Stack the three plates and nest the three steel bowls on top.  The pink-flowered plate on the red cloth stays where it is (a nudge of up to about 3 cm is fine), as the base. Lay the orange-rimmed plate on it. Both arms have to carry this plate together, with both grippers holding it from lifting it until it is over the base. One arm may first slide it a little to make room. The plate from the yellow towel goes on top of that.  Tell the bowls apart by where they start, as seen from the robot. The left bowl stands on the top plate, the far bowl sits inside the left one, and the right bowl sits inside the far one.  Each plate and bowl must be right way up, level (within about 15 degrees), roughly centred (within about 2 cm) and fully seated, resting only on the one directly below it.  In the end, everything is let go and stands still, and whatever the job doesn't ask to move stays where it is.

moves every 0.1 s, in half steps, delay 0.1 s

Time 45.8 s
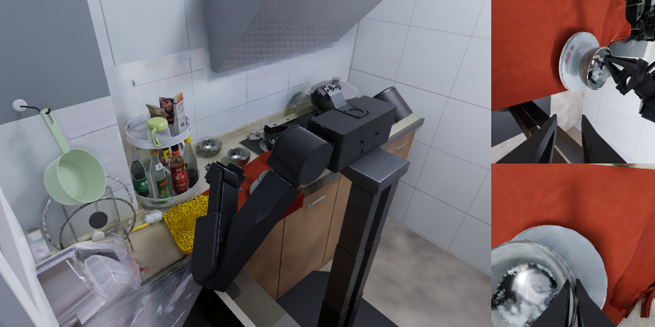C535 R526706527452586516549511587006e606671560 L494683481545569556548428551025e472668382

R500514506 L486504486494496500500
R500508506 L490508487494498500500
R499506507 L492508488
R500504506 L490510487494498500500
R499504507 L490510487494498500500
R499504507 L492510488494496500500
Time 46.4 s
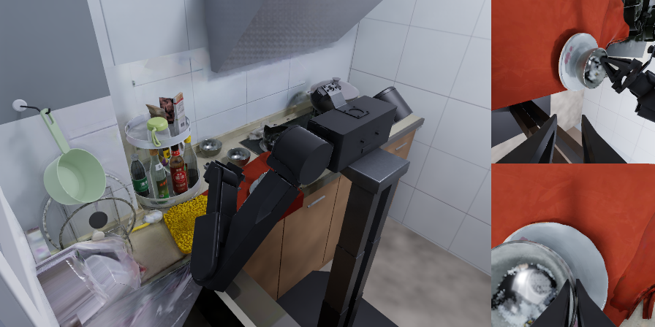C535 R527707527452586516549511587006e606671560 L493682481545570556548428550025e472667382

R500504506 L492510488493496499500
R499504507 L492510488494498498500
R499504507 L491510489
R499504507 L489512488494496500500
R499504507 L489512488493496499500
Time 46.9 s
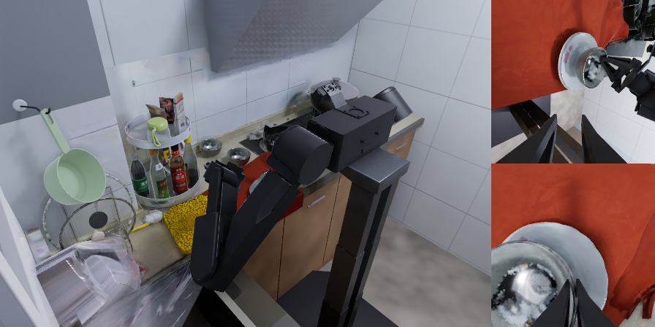C535 R527707527452586516549511587006e606671560 L493682481545569556548428550025e472667382

R498504506 L489512488493496499500
R499504504 L491512489494498500500
L491512489
L491512489493496499500
L489512488493496499500
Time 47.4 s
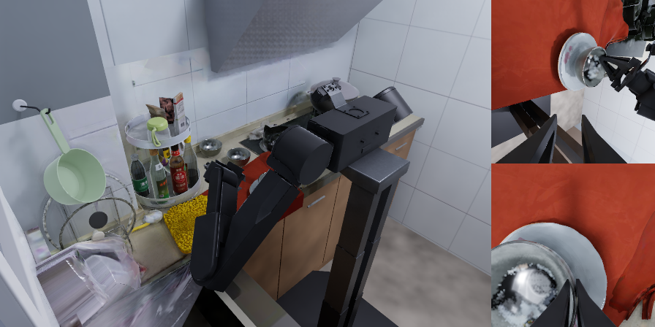C535 R527707527453587516549511586006e606671560 L493682481545570556548428551025e472667382

L491512489
L491512489
L491512489
L491512489494498500500
L491512489494498500500
L489512488494496500500
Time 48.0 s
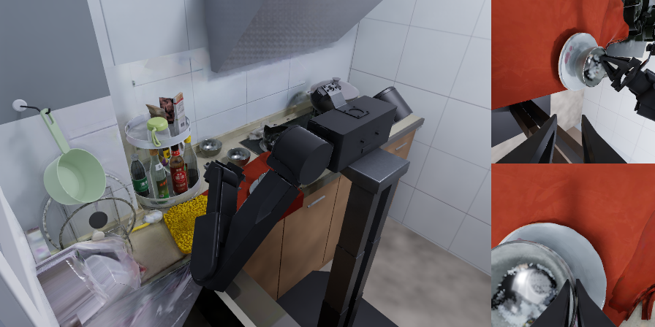C535 R527707527453587516550510586006e607672559 L493682481545569556548428550025e472667382

L489512488493496499500
R503506500 L492512488493498499500
R506514500 L491512489494498500500
R507512501501500498515 L491512489494498500500
R506506505501502498515 L489512488494496500500
R503500505503500500513 L489512488493496499500
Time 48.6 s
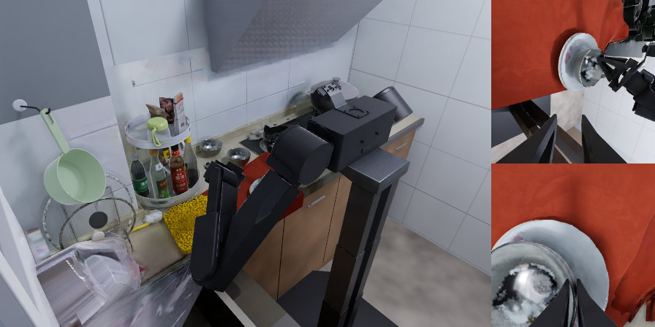C535 R527709527453587516549511586019e608672559 L493682481545569556548428550025e472667382

R502500504 L492512488493498499500
R502500504 L491512489494498500500
R502500504 L491510489494498500500
R502500504 L489512488494496500500
R509478502 L489512488494496500500
R516454500 L492512488493498499500
R492428509510490501506 L492512488493498499500
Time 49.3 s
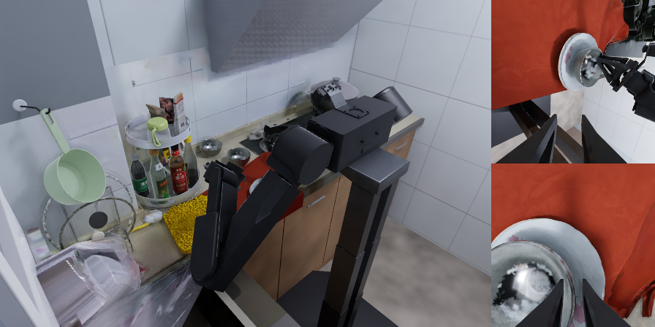C535 R530706527456588517551509586021e605669561 L493682481545569556548428550025e472667382

R462412520520480504506 L491512489494498500500
R439436538522482505509 L489512488494496500500
R433470535517484501506 L489512488494496500500
R433494535514488499500 L492512488493498499500
R445488534512494502500 L492512488493498499500
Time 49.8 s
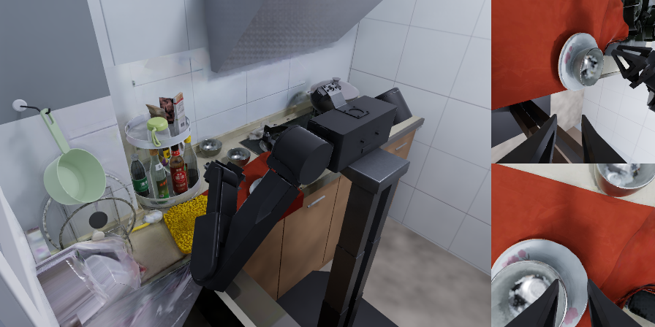C535 R520698534454586523539497592030e599659567 L493682481545569556548428550025e472667382

R444484539512496502500e466466513 L491512489494498500500
R436490538512492502500e461466512 L489512488494496500500
R424486549517490501500 L489512488493496499500
R449494533511494499500 L492512488493498499500
R447496531511494499500 L491512489494498500500
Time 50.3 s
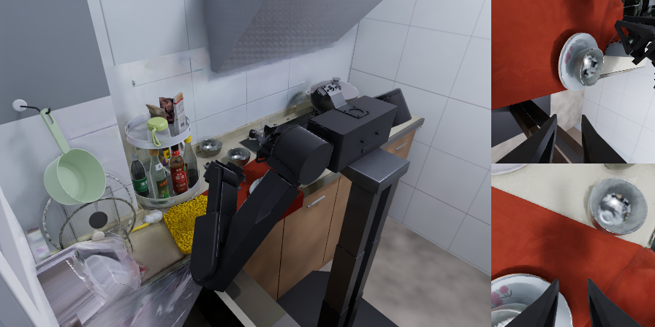C535 R507697545452583529535488593030e592654569 L493682481545569556548428551025e472667382

R439496532514488499500 L489512488494496500500
R426490544518488500500 L489512488494496500500
R447492534513492500500 L492512488493498499500
R450498534513494498500 L492512488493498499500
R442502532514490496500 L491512489494498500500
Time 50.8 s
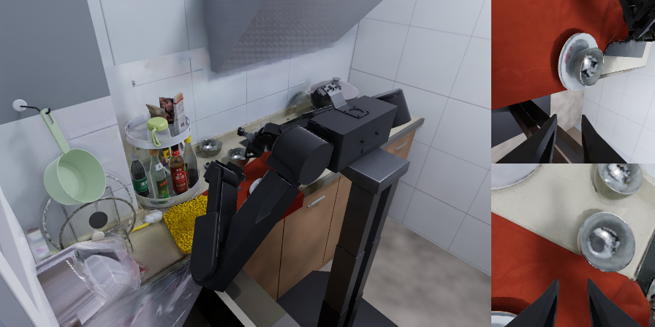C535 R496698553450580533526478594030e586650569 L493682481545569556548428550025e472667382

R425496542517488499500e454484492 L489512488494496500500
R446492533513492500500e467490493 L489512488494496500500
R450496537513496500500 L492512488493498499500
R439494540516492500500 L492512488493498499500
R424488546518490500500 L491512489494498500500
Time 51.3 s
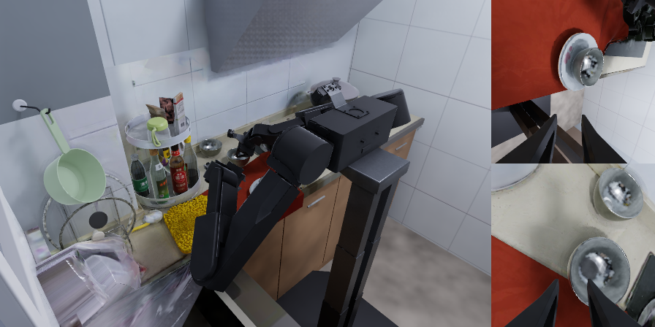C535 R482700562448577537516466593030e578647568 L493682481545569556548428550025e472667382

R445488534513492500500 L489512488494496500500
R449498535514494499500 L489512488493496499500
R442504537515490497500 L492512488493498499500
R428500541517490499500 L491512489494498500500
R447490534513494500500 L489512488494496500500
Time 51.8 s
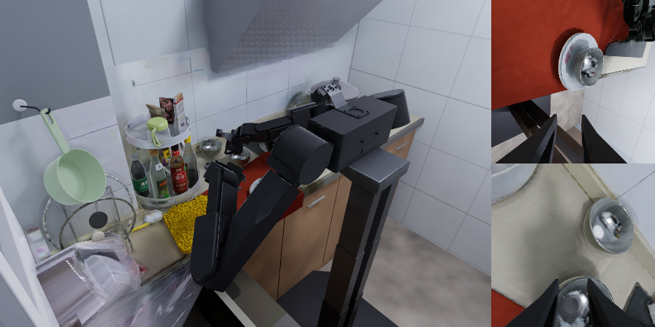C535 R470701569445574540508458590030e569644565 L493682481545569556548428550025e472667382

R453494536514496499500 L489512488494496500500
R450500534514492499500 L492512488493498499500
R444496531514492499500 L492512488493498499500
R453490528513494498500 L491512489494498500500
R465490528511498499500e467492480 L489512488494496500500
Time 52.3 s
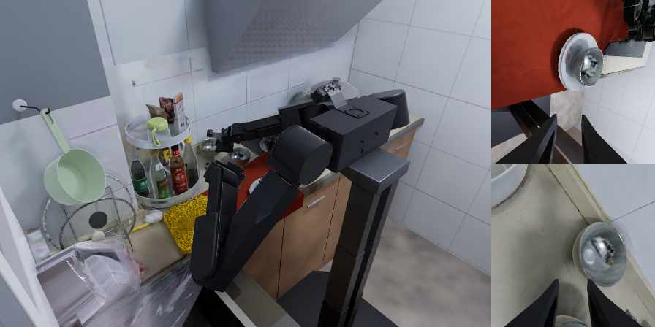C535 R460703577444571542503451587030e560642561 L493682481545569556548428550025e472667382

R471490522510498501500e473496482 L489512488494496500500
R472494511504498501500 L492512488493498499500
R473494504 L492512488493498499500
R475492502504496501500 L489512488494496500500
R476490503506496500500 L489512488494496500500
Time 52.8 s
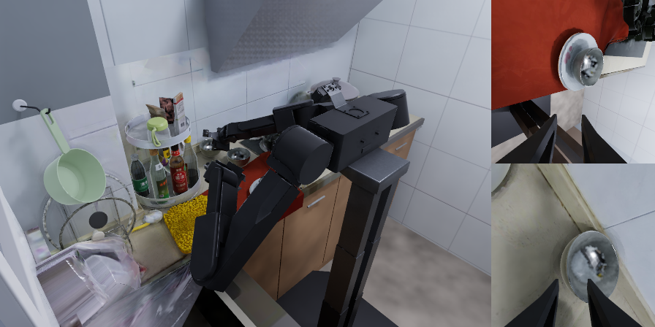C535 R456704581444570544501447585030e555641557 L493682481545569556548428550025e472667382

R476486506507496501500 L492512488493498499500
R474484506507496501500 L492512488493498499500
R477482502506496500500 L489512488494496500500
R482482500 L489512488494496500500
R486480498 L492512488493498499500
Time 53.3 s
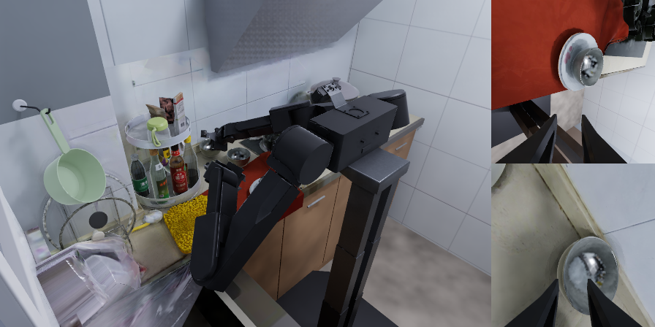C535 R454705583444569545500446584030e552641555 L493682481545569556548428550025e472667382

R487482494 L492512488493498499500
R487482494 L489512488494496500500
R485482493 L489512488494496500500
R485482493 L492512488493498499500
R487482494 L492512488493498499500
R485482493 L491512489494498500500
R487482494 L489512488494496500500
R485482493 L489512488494496500500
R485480493 L492512488493498499500
R485482493 L492512488493498499500
R485482493 L489512488494496500500
R480494493 L489512488494496500500
R474506494 L492512488493498499500
R474516491 L492512488493498499500
R479522490 L491512489494496500500
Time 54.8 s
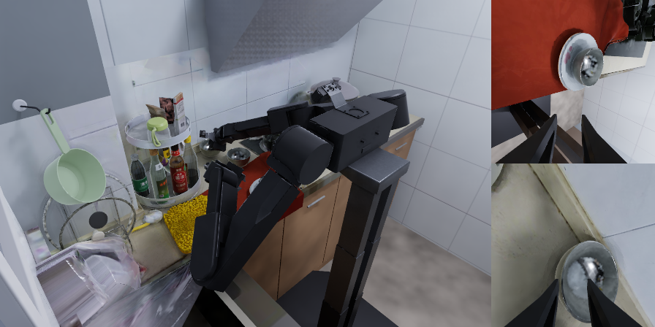C535 R451706583442568545500445583030e549641552 L493682481545569556548428550025e472667382

R487520494 L489512488494496500500
R494524495 L492512488493498499500
R496524492 L492512488493498499500
R495522488 L491512489494498500500
R493522486 L489512488494496500500
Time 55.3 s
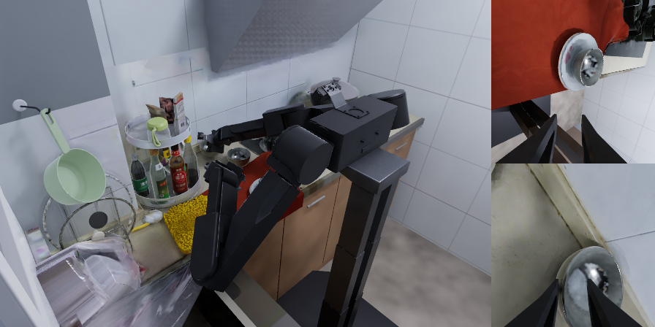C535 R450709585443568546501444583030e545641548 L493682481545569556548428550025e472667382

R490520487 L489512488494496500500
R493516486 L492512488493498499500
R495514488 L492512488493498499500
R495514488 L489512488494496500500
R493512486 L489512488494496500500
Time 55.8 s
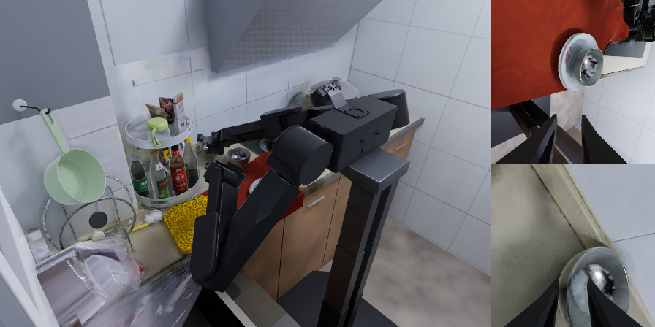C535 R450712585443568546501444583030e543642545 L493682481545569556548428550025e472667382

R491508482 L492512488493498499500
R491506482 L492512488493498499500
R493506484 L491512489494498500500
R495506485 L489512488494496500500
R494506482 L489512488493496499500
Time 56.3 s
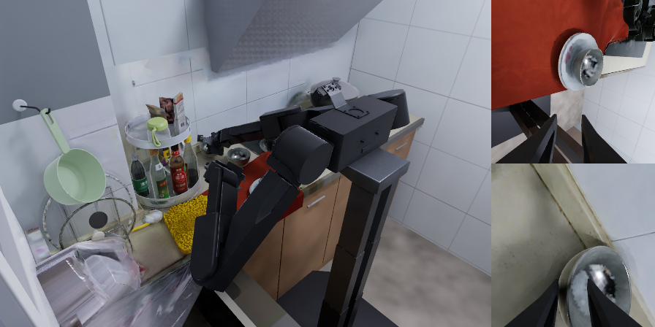C535 R450712585443568546501444583030e542642544 L493682481545569556548428551025e472667382

R494506482 L492512488493498499500
R494506482 L491512489494498500500
R495506485 L491512489494498500500
R495506485 L489512488494496500500
R495506485 L489512488494496500500
R493504484 L492512488493498499500
R494504482 L492512488493498499500
R494506482 L491512489494498500500
R493506484500496500470 L489512488494496500500
R495506485500496500470 L489512488493496499500
R495504485501496498483 L492512488493498499500
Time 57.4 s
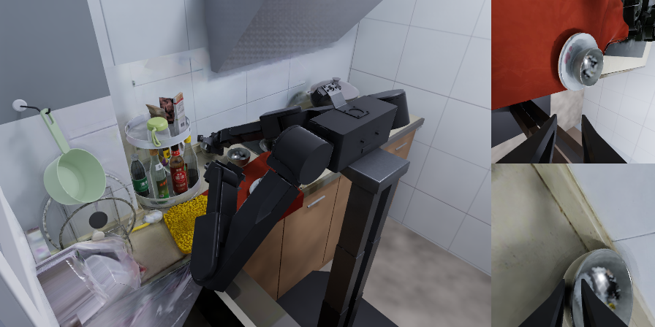C535 R450713585443568546501445583002e542642544 L493682481545569556548428551025e472667382

R492502485 L491512489494498500500
R495500488 L491512489494498500500
R493500486 L489512488494496500500
R493492486 L489512488493496499500
R493484484 L492512488493498499500
R496470480 L491512489494498500500
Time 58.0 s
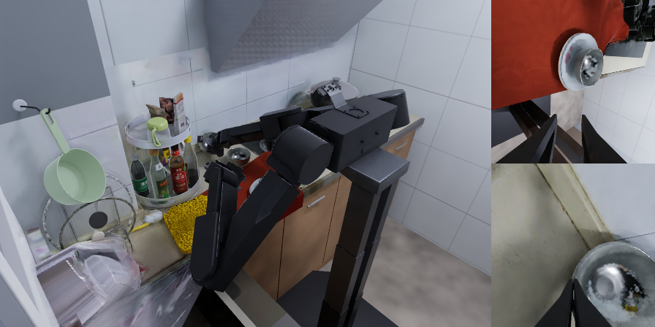C535 R450713583444569546500445583002e544642546 L493682481545570556548428551025e472667382

R499458486 L489512488494498500500
R502448486 L489512488493496499500
R496436480503496505499 L489512488493496499500
R490438478502494507499 L491512489494498500500
R487448478500494506499 L491512489
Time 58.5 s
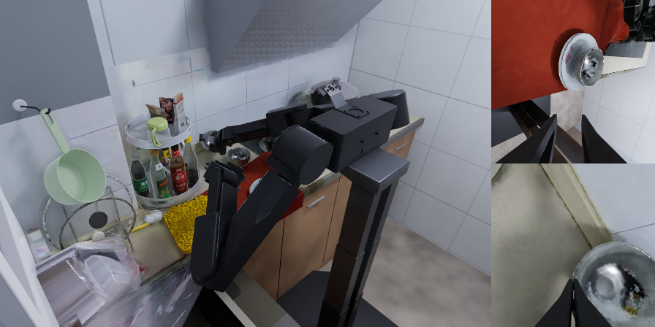C535 R453707581445569546499444583002e549642552 L493682481545569556548428551025e472667381

R488462487502496504499 L489512488493496499500
R488468495 L489512488493496499500
R489472504 L491512489494498500500
R490472505 L491512489
R492472506 L489512488494496500500
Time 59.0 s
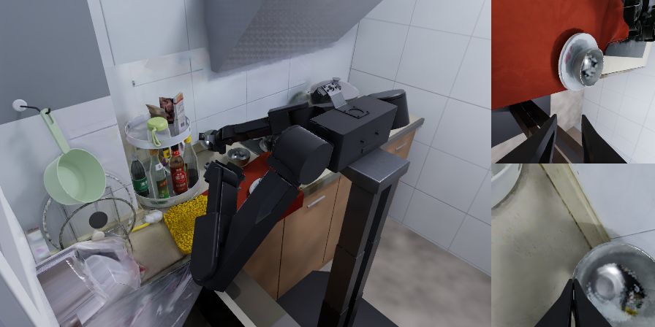C535 R453706578444570545498445583002e551641554 L493682481545569556548428550025e472667381

R490472505 L489512488493496499500
R489472507 L492512488493498499500
R489472504 L491512489494498500500
R489472504 L491512489494498500500
R489472504 L489512488493496499500
R489472504 L489512488493496499500
R489472504 L491512489494498500500
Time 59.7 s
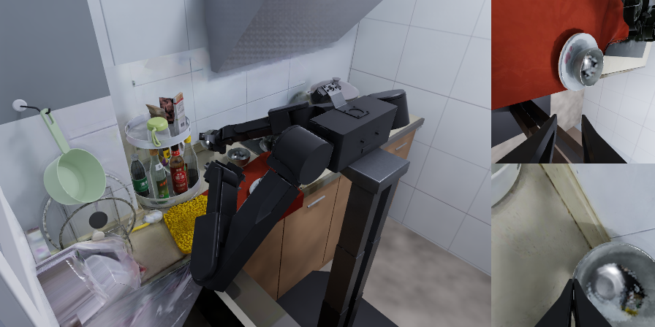C535 R453705579444569545498445583002e551641554 L493682481545570556548428551025e472667381

R492478504 L491512489
R496490502 L489512488494496500500
L489512488493496499500
L492512488493498499500
L491512489494498500500
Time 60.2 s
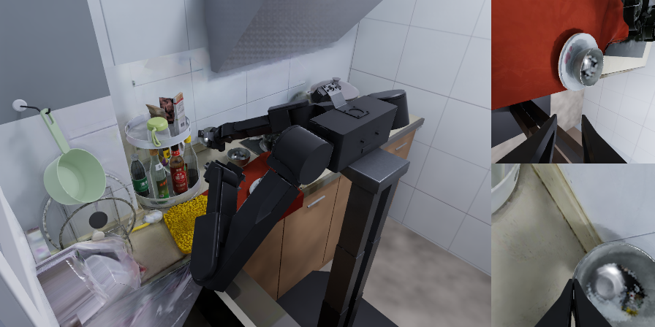C535 R452702579443568546499444583002e552639555 L493682481545569556548428551025e472667381

R514494486497500500499 L491512489494496500500
R527486471494500500499 L489512488493496499500
R538482449492496501499 L492512488494498498500
R541482433489492501499 L491512489
R536486423489490501499 L489512488493496499500
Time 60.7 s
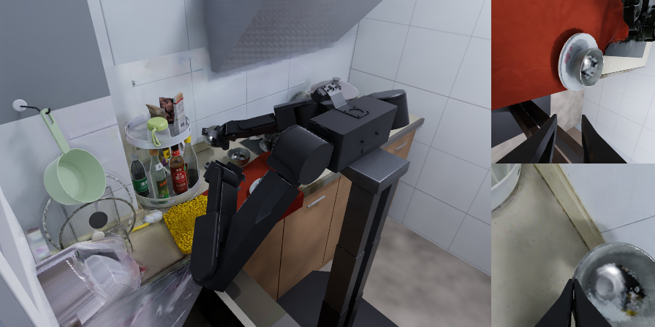C535 R459698575444570545500446584002e559640560 L493682481545569556548428550025e472667381

R539488423489492501499 L489514488493496499500
R545494423487494500499 L491512489493498499500
R550500422487494500499e548534515 L491512489493498499500
R553504422486494498499e548538512 L489512488494496500500
R553506419484494500499 L488512490494496500500
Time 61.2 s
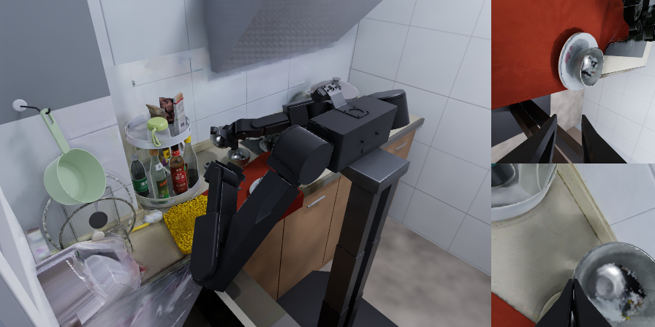C535 R470693561443572539498452587002e569641566 L493682481545570556548428551025e472667381

R550500422484492500499 L491512489494498500500
R552500423487492500499 L492512488493498499500
R555502426487494500499 L489512488493496499500
R555504423486494498499 L488512490494496500500
R555504423486494498499 L491512489
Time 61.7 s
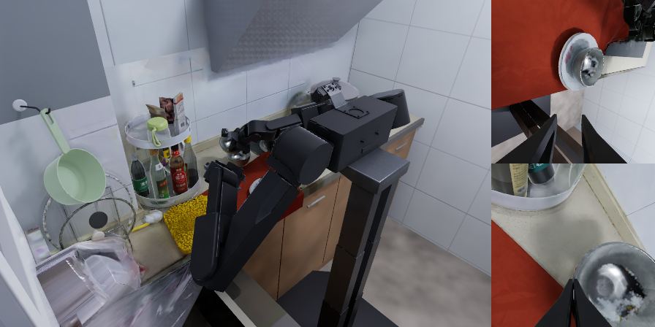C535 R482690547442575531496459591002e577646568 L493682481545570556548428551025e472667381

R553502425487494500499e529538493 L492512488493498499500
R555504426487494500499e528540492 L492512488494498498500
R556508424486494498499 L491512489
R555504426486494498499 L491512489493496499500
R555504426486494498499 L489514488493496499500
